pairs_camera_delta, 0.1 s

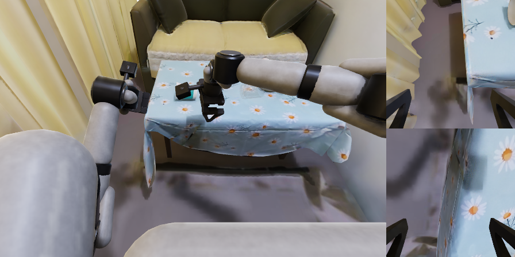R 47 -68 655, -10 54 83, -13 -84 53, 89. L -215 -95 654, -12 -7 99, 98 18 13, 89. Base. Camera 534, 0 -70 -71

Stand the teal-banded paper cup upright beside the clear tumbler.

R: position x=+0 y=+0 z=+0 rotation rx=+0.0 ry=+0.0 rz=+0.1 | L: position x=+0 y=+0 z=+0 grip=+1 | base forward=+9 left=+3 turn_left=+0.0
